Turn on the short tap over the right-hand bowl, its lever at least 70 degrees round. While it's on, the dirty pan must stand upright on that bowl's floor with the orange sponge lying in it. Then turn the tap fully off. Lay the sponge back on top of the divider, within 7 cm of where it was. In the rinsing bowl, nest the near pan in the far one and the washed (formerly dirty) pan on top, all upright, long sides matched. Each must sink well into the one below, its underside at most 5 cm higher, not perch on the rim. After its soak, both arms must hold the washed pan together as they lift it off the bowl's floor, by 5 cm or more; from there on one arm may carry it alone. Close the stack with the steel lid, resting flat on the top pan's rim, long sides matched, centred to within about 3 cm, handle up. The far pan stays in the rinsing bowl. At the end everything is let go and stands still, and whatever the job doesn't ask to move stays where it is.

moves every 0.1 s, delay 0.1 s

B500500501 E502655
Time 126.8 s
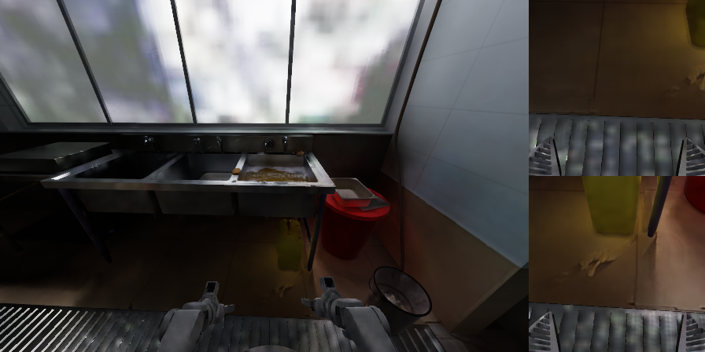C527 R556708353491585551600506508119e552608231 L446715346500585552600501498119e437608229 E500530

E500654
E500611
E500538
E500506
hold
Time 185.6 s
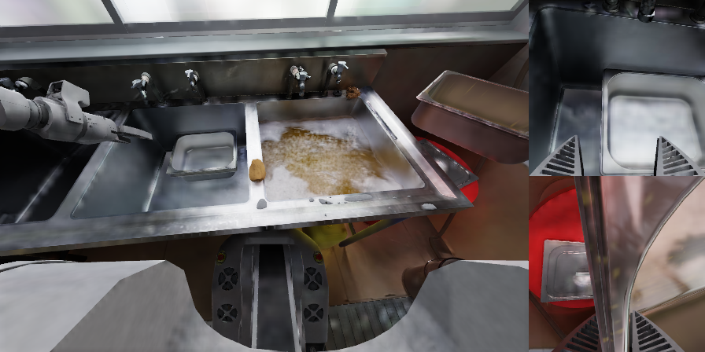C556 R691580334525580555440468574024e606464275 L390605354508579561599484507074e379539231 E500557

L500505493
hold
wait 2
R493503502499498500490e500499499
R471511508498491501490e497496497
R442518517497482501490e493492495
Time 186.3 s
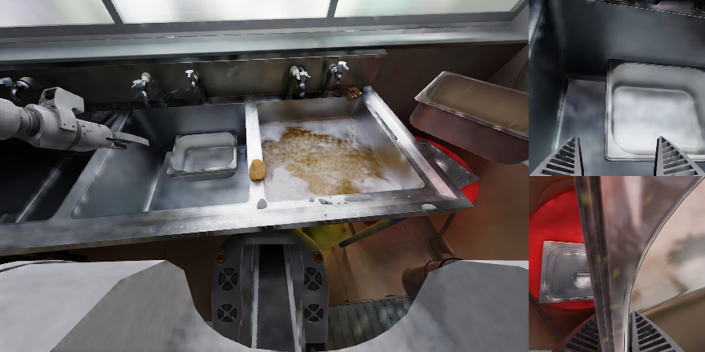C556 R688582335523581555438469572024e606463274 L389607351508580560599484507074e380541226 E500557

R417519525498475500490e489488493
R399515527500470500490e486485490
R390509524501467500490e486485489
R393502519503468499490e486486489
R411498512504473499490e488488490
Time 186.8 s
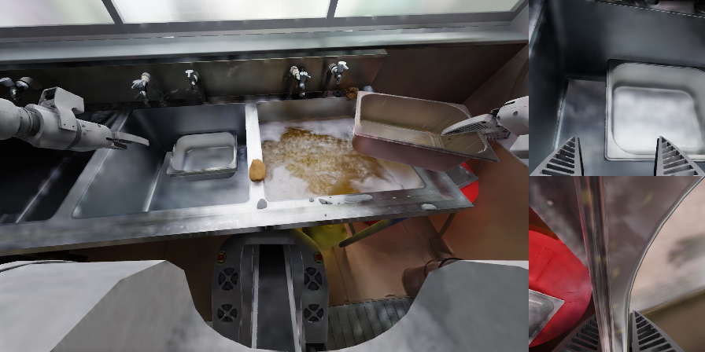C556 R641591346494582557411470534024e601458271 L389607350508580560599484507074e380541226 E500557

R443496506503483499490e492493493
R478497503501494500490e497496496
R496498501
hold
hold
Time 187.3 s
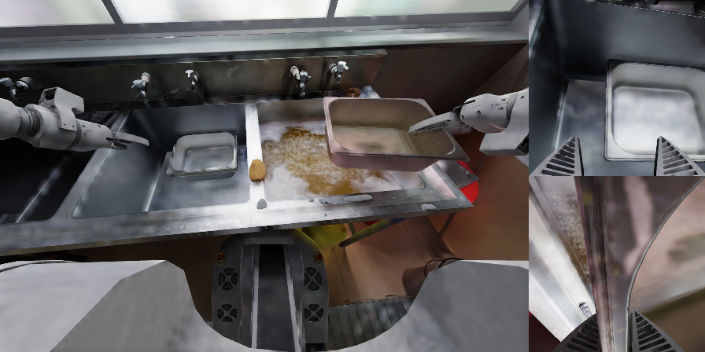C556 R622590349483580557406469515024e599456269 L389607350508580560599484507074e380541226 E500557

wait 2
R494511501499497500490e506505504
R481537506498491500490e520520516
R467563512498485500490e533538527
R460573515499485501490e539550529
R464564515502488502490e535550523
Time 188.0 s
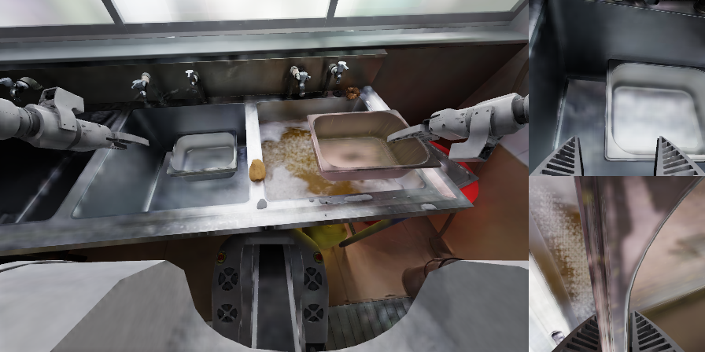C556 R612606354475581552405470500024e606464275 L389607350508580560599484507074e380541226 E500557

R477542510502493503490e524537514
R492520502e511517506
R499507499
R500502499
hold
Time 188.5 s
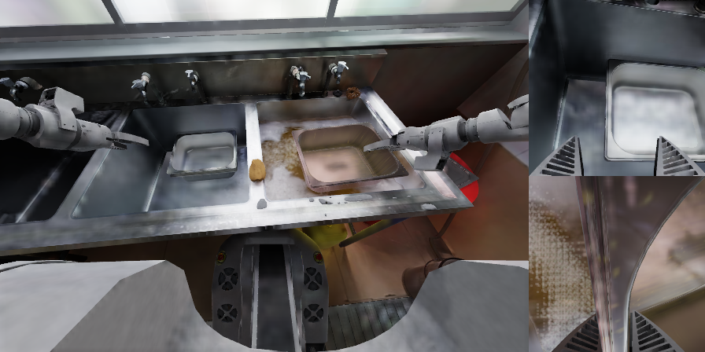C556 R604620357468580551406468491024e615477280 L389607350508580560599484507074e380541227 E500557

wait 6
L502500502e500500501
L506500505501501499500e500499503
L512499512502503499500e499497505
L518498517503505498500e499495509
L523496522504507498500e498494512
L527496525504509498500e498494514
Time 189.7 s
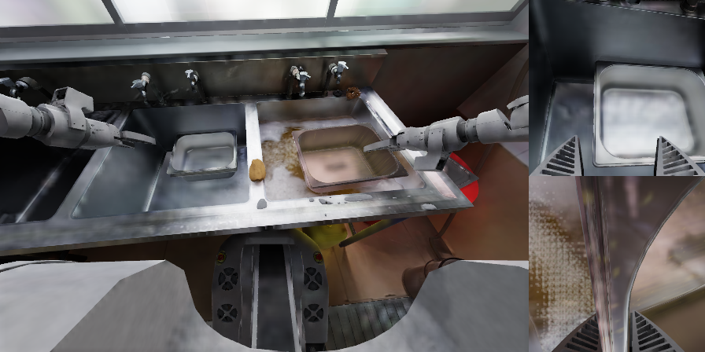C556 R604620357468580551406468491024e615477281 L394608353512579560598483503074e379540228 E500557

L532494526505510498500e499492516
L533492526506511498500e499491515
L536494523505514499500e499490516
L538494520505515499500e500489518
L538492517505516499500e500489516
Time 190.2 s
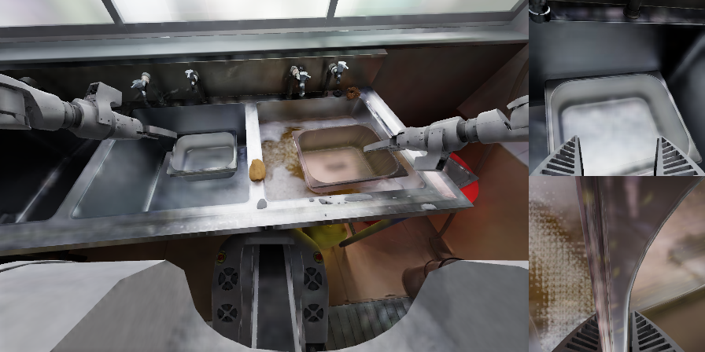C556 R604620357468580551406468491024e615477281 L412608365529574561596479480074e379536237 E500557

L538495510504517500500e501489516
L537495505504518501500e501488515
L535498499503518501500e501488514
L531501493501518501500e502488513
L526502489500517502500e502489512
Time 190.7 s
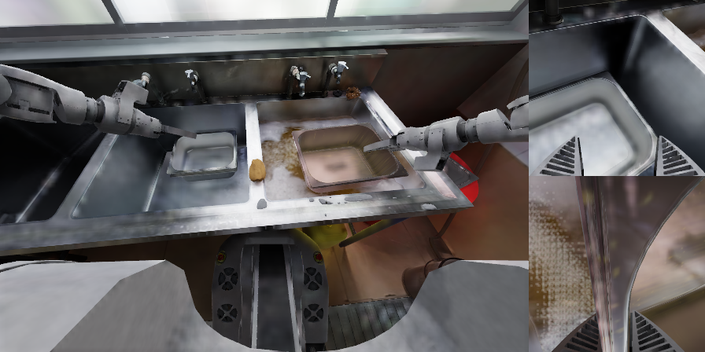C556 R604620357468580551406468491024e615477281 L429609367545571554586481453074e379531243 E500557

L520501488500516502500e502490510
L517502486499514502500e502491508
L512502487499511502500e502492507
L508500491500508502500e501494504
L505501494500505501500e501497503
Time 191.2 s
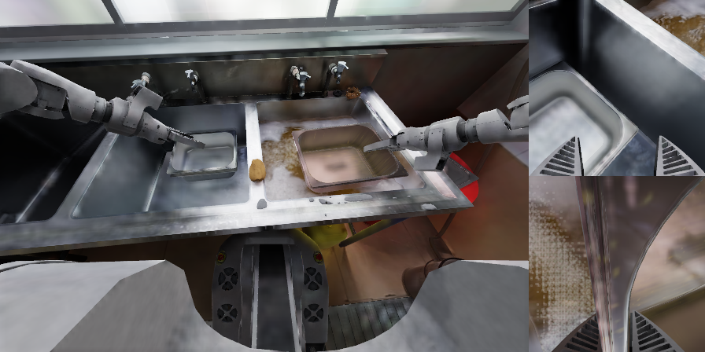C556 R604620357468580551406468491024e615477281 L440612359555574538571482432074e380526248 E500557

L502501497e500499502
hold
hold
hold
hold
Le500498501
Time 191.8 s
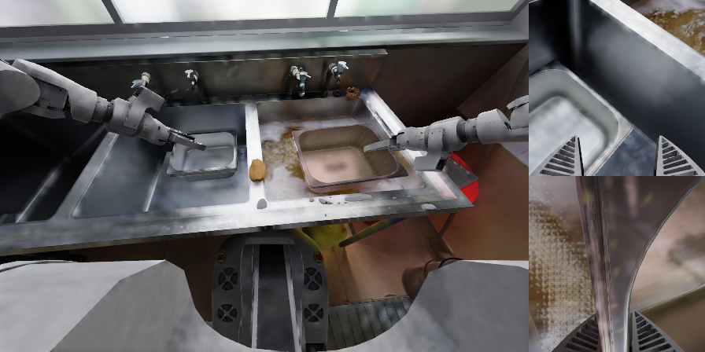C556 R604620357468580551406468491024e615477281 L441612357556575536569482430074e380526249 E500557

L502499502501501500500e500500502
L504498504502502500500e500502502
L507495508504503499500e500504503
L511491511506504499500e500506503
L515490512506505499500e499507504
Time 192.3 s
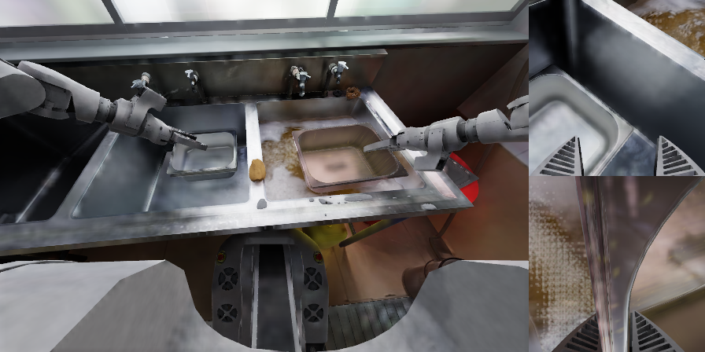C556 R604620357468580551406468491024e615477281 L442612359557574536567484427074e380527250 E500557

L519488514507506499500e500508506
L522482519510507499500e500509507
L527480519511508499500e500510508
L533478518511509499500e500510510
L538474517512511499500e501509513
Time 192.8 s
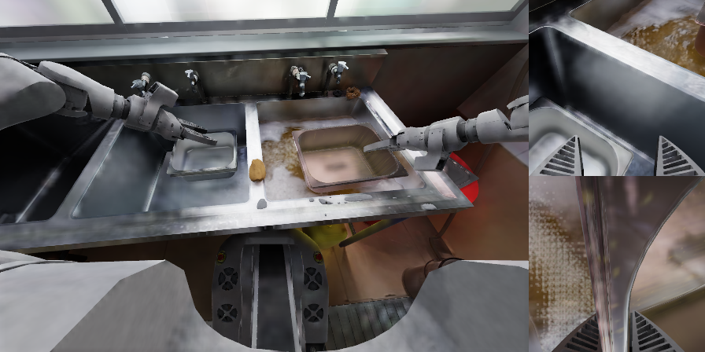C556 R604620357468580551406468491024e615477281 L453610365562569538557493418074e380531254 E500557

L542470517514513498500e502509515
L547467516514514498500e503508518
L552465512515515499500e504506522
L557459510517517500500e504503524
L560459504517519501500e506501527
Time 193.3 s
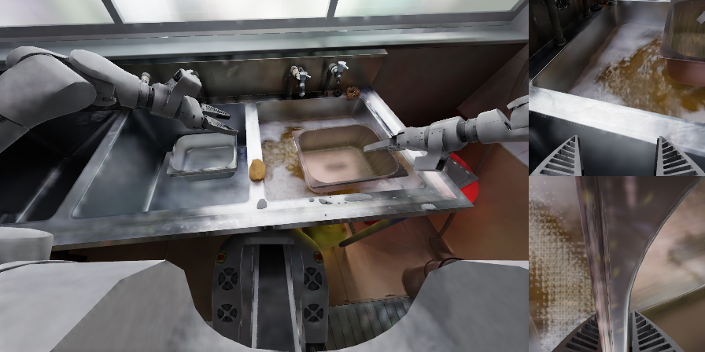C556 R604620357468580551406468491024e615477281 L476600370572560535536511407074e382535263 E500557

L561456500517520501500e507497529
L562455494518521502500e508493529
L562456487519522503500e509489530
L561459480519523504500e510485530
L557463474519523505500e511481529
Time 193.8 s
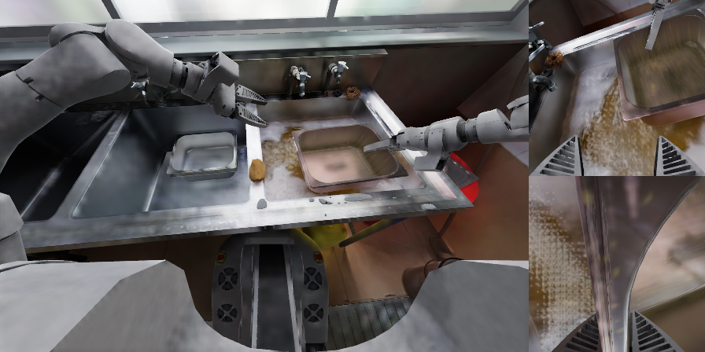C556 R604620357468580551406468491024e615477281 L506585365579557522499537407074e386533277 E500557

L551467469520524507500e512476528
L545474465520525508500e513471526
L538479463519524509500e514467524
L529485462519524511500e514464520
L520493462519523512500e515462517
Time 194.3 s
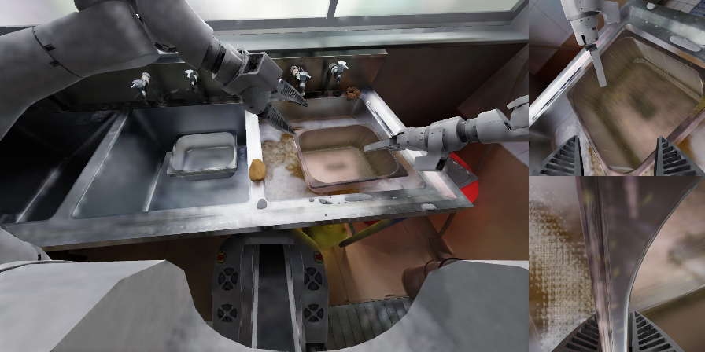C556 R604620357468580551406468491024e615477281 L529578347576565506456558431074e392521290 E500557

L511499464518522513500e515460513
L502504467517521514500e515459509
L494507472516520515500e515458506
L486510477515519516500e515459502
L479511482515518516500e514460498
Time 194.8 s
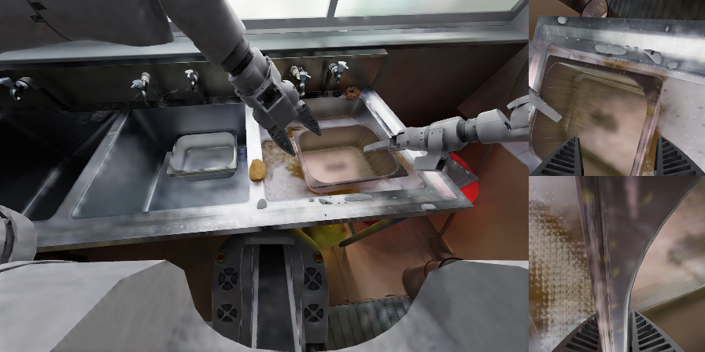C556 R604620357468580551406468491024e615477281 L529584329558582500422555470074e399503296 E500557

L474512487514516516500e512461494
L470511491512514515500e512463491
L467509495511512515500e510466489
L466507499510510514500e509469487
L466506500509509513500e508472487
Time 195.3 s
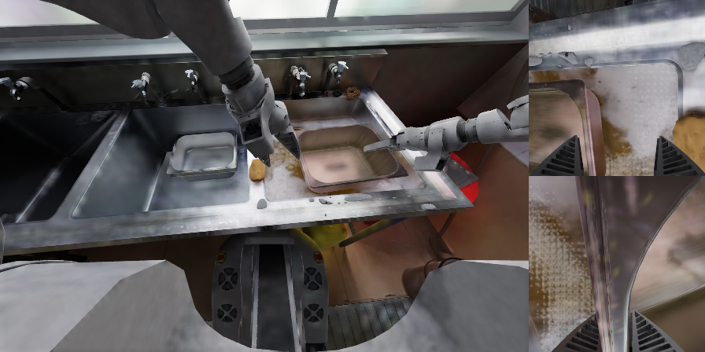C556 R604620357468580551406468491024e615477281 L515592324535593505407535499074e405487294 E500557

L468504502508508512500e507475486
L471502502507506510500e506479487
L475500503506505508500e504483488
L479499503504504507500e504486490
L485499502503503505500e504490493
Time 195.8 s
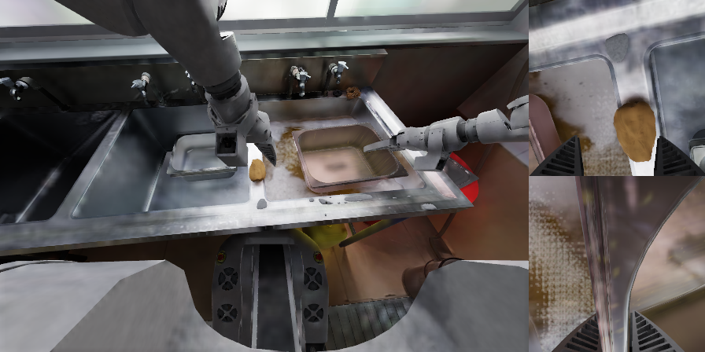C556 R604620357468580551406468491024e615477281 L498596324516598513402514514074e408476288 E500557

L492499502502502503500e502494496
L497499500e501497498
hold
hold
hold
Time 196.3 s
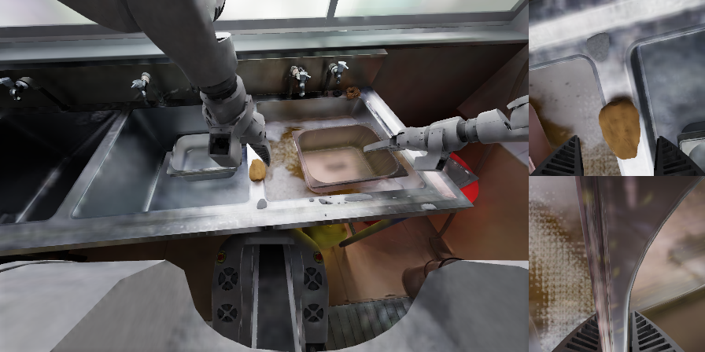C556 R604620357468580551406468491024e615477281 L495596324513598515402510516074e409473286 E500557

hold
L501505501500499500511
L502511503500498500511
L503514503500498500506
L503514501500498500500
L503513501
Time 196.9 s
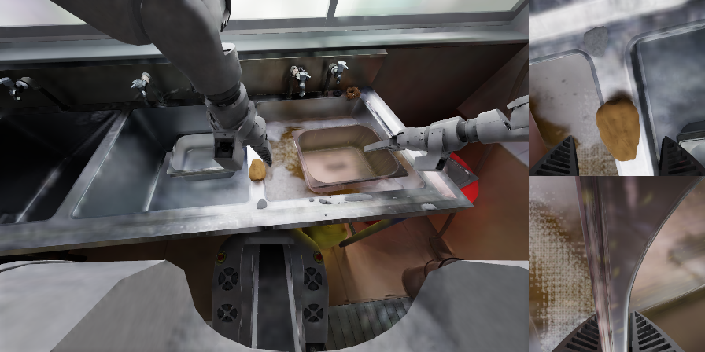C556 R604620357468580551406468491024e615477281 L495600326512598516401510514084e411474289 E500557

L503511501499498499500
L502509501
L502508502500498499500
L503508502e506499505
L503508501500498500500e507499505
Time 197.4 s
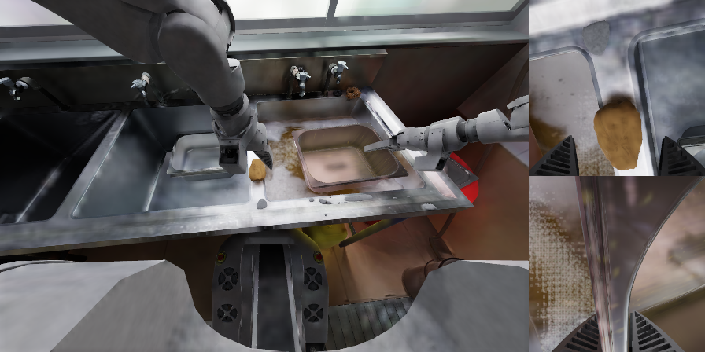C556 R604620357468580551406468491024e615477281 L496605327512598516401510512084e412476292 E500557

L502506503
L502506502
L501506501
L502505501499498499500
L502504502
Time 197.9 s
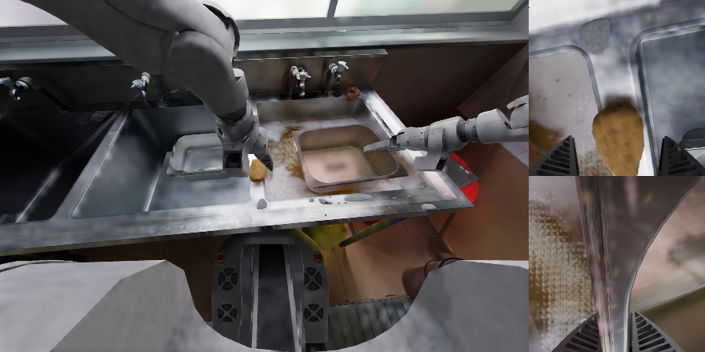C556 R604620357468580551406468491024e615477281 L496607327511598516401510511084e414476294 E500557

L502504501
L501504501
L501504501
L502504501
L502503501
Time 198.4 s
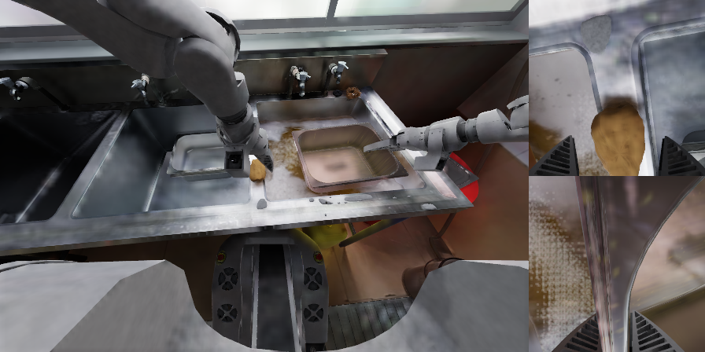C556 R604620357468580551406468491024e615477281 L496609328511598516401510510084e415477295 E500557

L502503502500498500500
L501503502
L501503501
L501503501
L501503501
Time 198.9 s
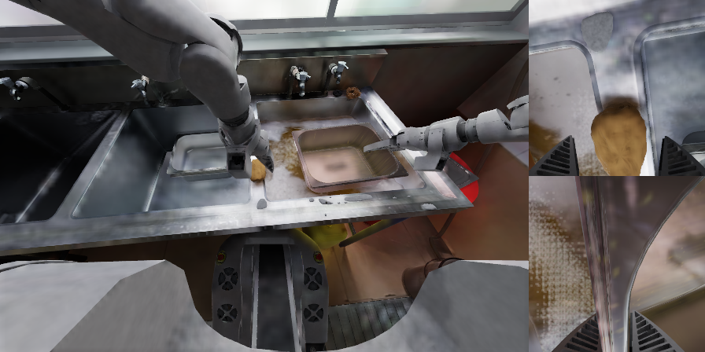C556 R604620357468580551406468491024e615477281 L496610328511598516401510508084e416477296 E500557

L502503501
L502503501
L502504502
L501503502
hold
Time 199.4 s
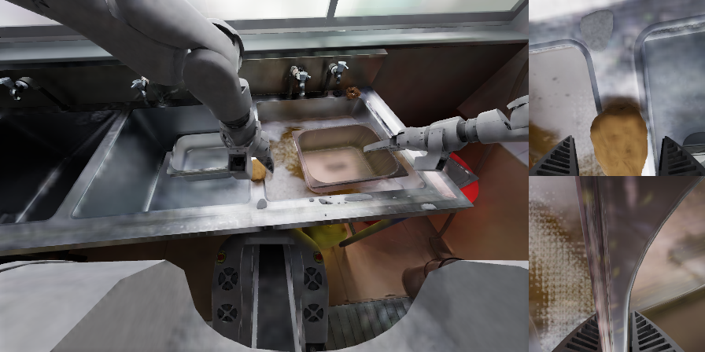C556 R604620357468580551406468491024e615477281 L497612328511598516401510508084e417478297 E500557

hold
hold
hold
L501500500500499499460
L501500500500499499460
L500500499500500500474
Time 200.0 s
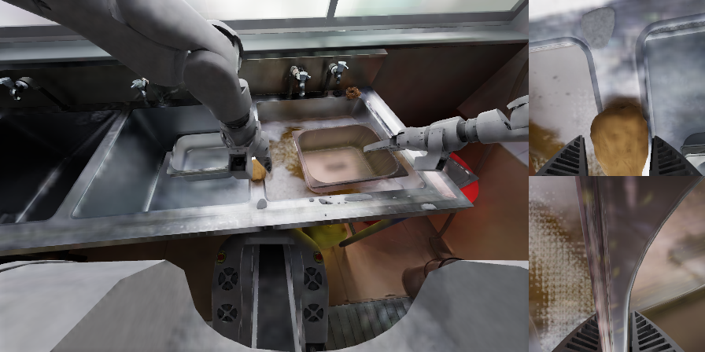C556 R604620357468580551406468491024e615477281 L497612329511598516401510507054e417478297 E500557

L500500499500500500494
L500500499500500500494
L500499500500500500494
L500499500500500500504
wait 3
L505479501
L510458503
L522455510
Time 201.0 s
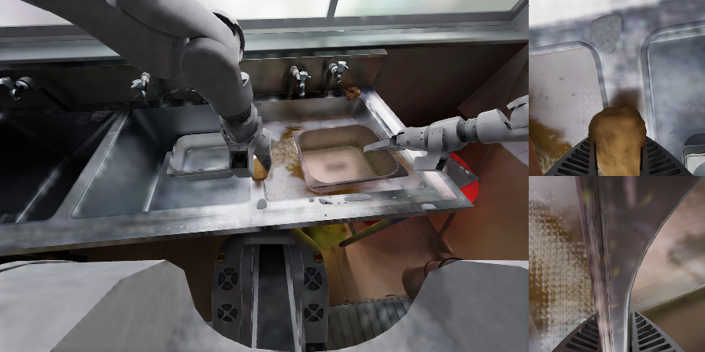C556 R604620357468580551406468491024e615477281 L499607328512598515401511507044e418476296 E500557

L532461512
L538467511
L540470511
L541472511
L541472510e542484498
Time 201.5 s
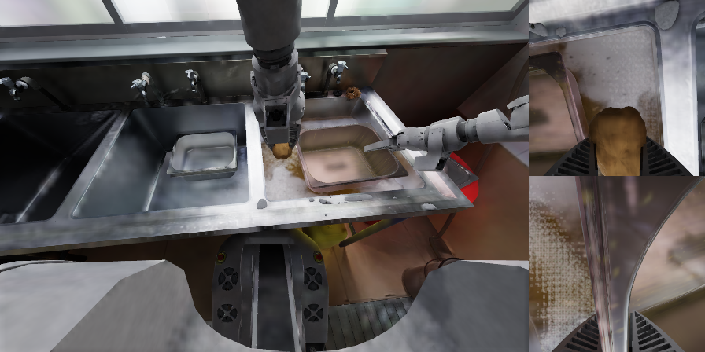C556 R604620357468580551406468491024e615477281 L517587334512598516401511507044e429467294 E500557

L541472509e544484495
L543469512
L525482507
L507496501
hold
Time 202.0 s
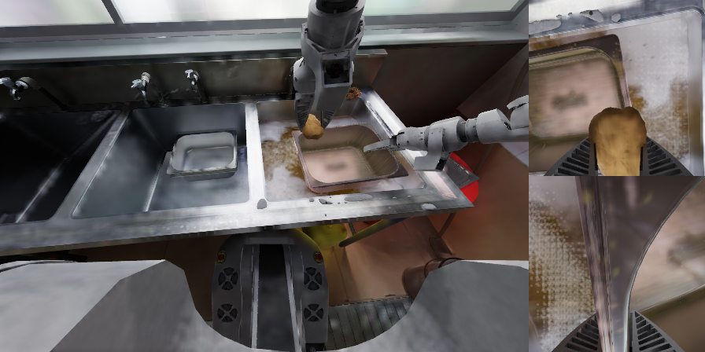C556 R604620357468580551406468491024e615477281 L534575338512598516401511507044e445463294 E500557

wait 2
L503506502500499501500e507503503
L514519510500496501500e520511512
L528537519500493501500e537523523
L541553520500492501500e551536528
L550564513499492501500e559546527
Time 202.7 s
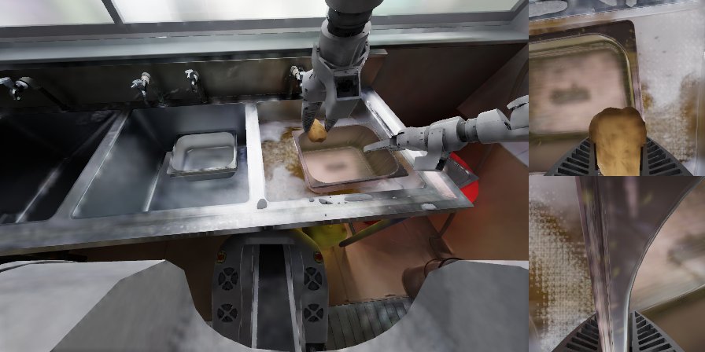C556 R604620357468580551406468491024e615477281 L541585344509598518400510500044e456469299 E500557

L554568503499493500500e560551520
L552563494499494499500e555550512
L544550488500495499500e543542504
L529532489e528528500
L513514492e512512499
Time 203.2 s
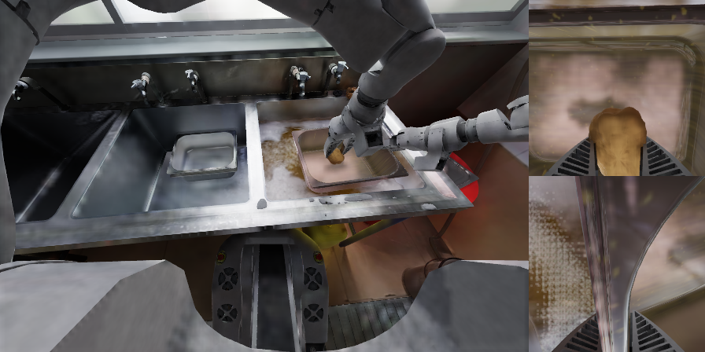C556 R604620357468580551406468491024e615477281 L562611345508598518401510489044e480489307 E500557

L504503498
hold
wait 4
L501505502
L502510503
L501512502
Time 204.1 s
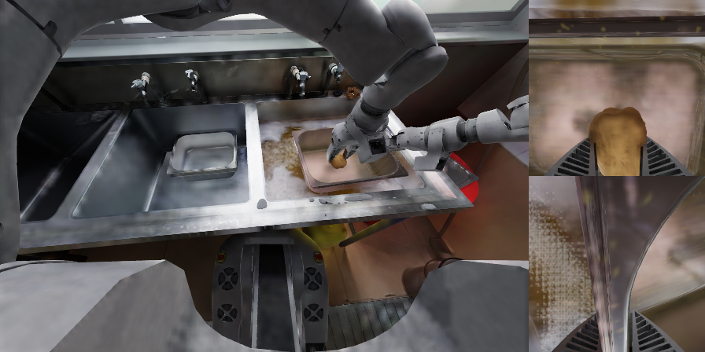C556 R604620357468580551406468491024e615477281 L566616344508598518401510489044e483493307 E500557

L501511501
L501510502
L501509502
L501507500
L501507500
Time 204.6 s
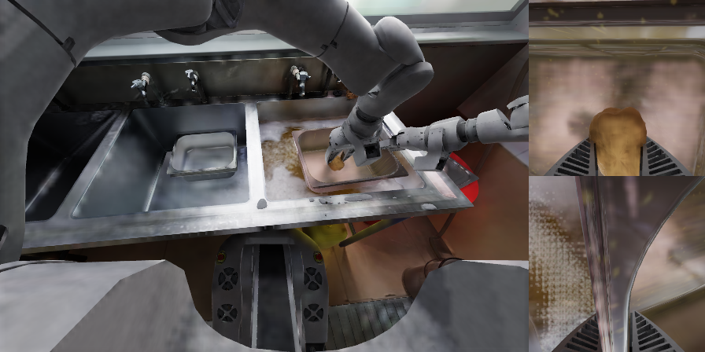C556 R604620357468580551406468491024e615477281 L566621345508598519401510488044e485496308 E500557

L501507501
L501506500
L501506500
L501506500
L501505500
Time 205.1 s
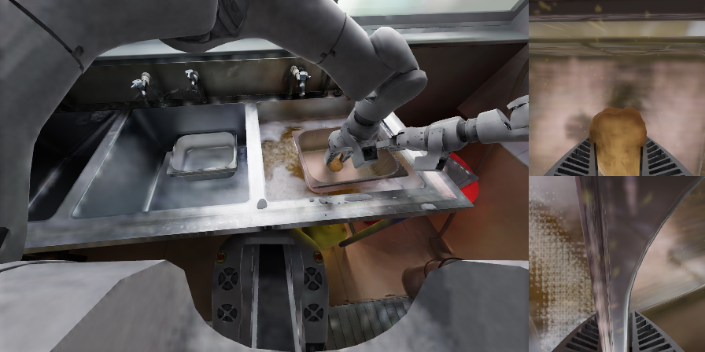C556 R604620357468580551406468491024e615477281 L567623346508598519401510488044e486498308 E500557

L501504500
L501504500
L500504500
L500504500e497506504
L500503500e497506504
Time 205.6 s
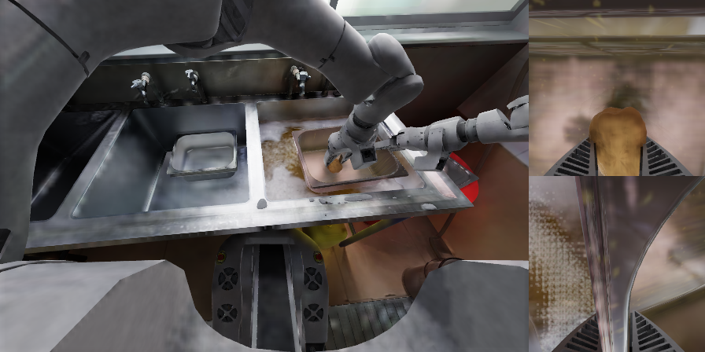C556 R604620357468580551406468491024e615477281 L567625346508598519401510489044e486500308 E500557

L499504499
L499503501
L499502501
L499503501
L500503501
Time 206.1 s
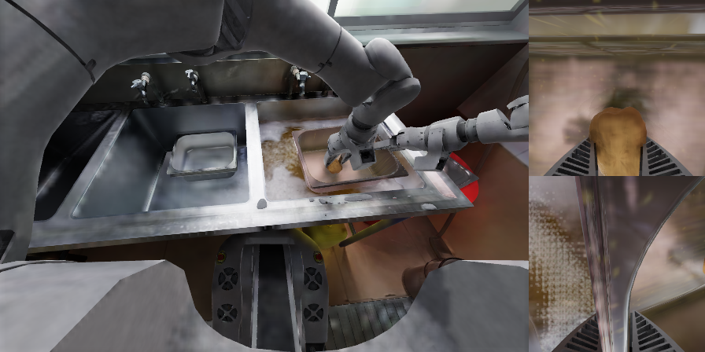C556 R604620357468580551406468491024e615477281 L567626346508598518401510489043e486501309 E500557

L500503500
L500503499
L500504500
L500503500
hold
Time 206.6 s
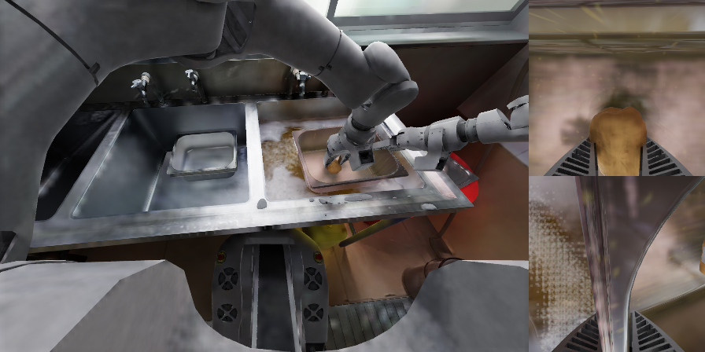C556 R604620357468580551406468491024e615477281 L567628347508598518401510488043e486502309 E500557

hold
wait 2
L500500499500500500525
L500500500500500500525
L500500500500500500515
hold
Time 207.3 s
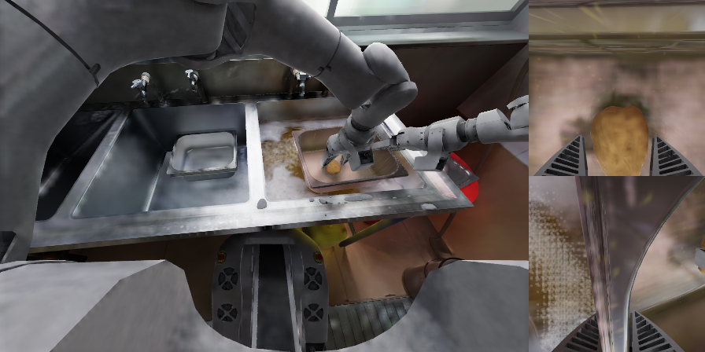C556 R604620357468580551406468491024e615477281 L567628347508598518401510489065e486503309 E500557

hold
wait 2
L493482500
L486465500
L482454503
L481453504
